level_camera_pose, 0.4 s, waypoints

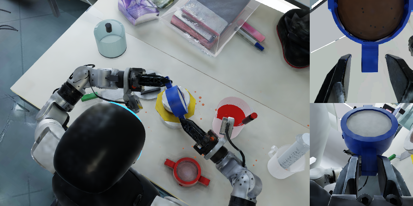R 75 758 330, -71 -18 68, 22 86 46, 18. L 31 717 424, 98 -16 -15, 21 86 46, 39. Camera 927, 0 89 45, 100 0 0
R519690332429482568522586546018 L508679356598484485521586546039

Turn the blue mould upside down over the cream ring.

R519688333428489569535580548000 L498680357598484485521586546040
